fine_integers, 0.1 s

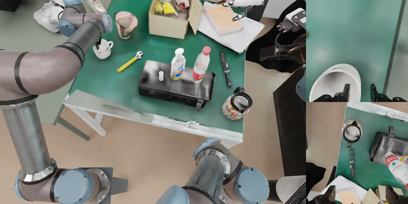R 375 -362 438, 49 0 -87, 1 100 1, 87. L 746 381 77, 0 0 -100, 5 100 0, 39. Camera 8 17 911, 41 2 -91, 0 -100 -2
37509,-36238,43778,204,26320,100,8742,74612,38142,7653,801,31401,-54,3912

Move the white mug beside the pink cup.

37511,-36238,43780,203,26320,101,8743,74443,38146,7597,801,31419,-49,3920
